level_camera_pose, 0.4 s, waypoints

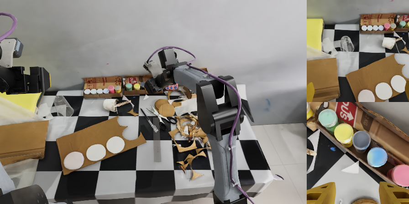R -4 628 645, -46 76 46, 73 3 68, 40. L -342 362 387, -3 72 69, 100 -1 6, 93. Camera 723, 0 75 66, 100 0 0
R499657411454576546573503568040 L414590347497572569600499506093

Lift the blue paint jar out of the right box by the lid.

R497655418446569549568501573039 L414590347497572569600499505093
